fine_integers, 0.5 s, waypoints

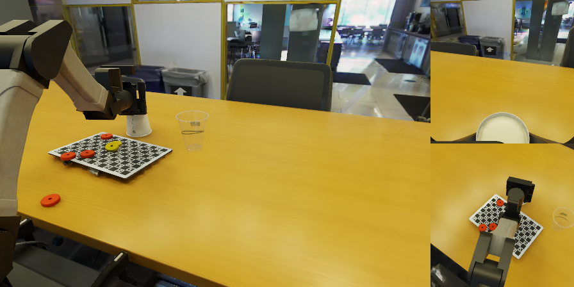R 597 206 91, 93 32 -15, 33 -95 0, 65. Camera -82 -365 377, 83 34 -45, 38 -93 0
59679,20568,9064,-22029,-3750,-18931,6508

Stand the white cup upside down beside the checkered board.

59920,20695,9670,-21807,-3777,-19105,6335
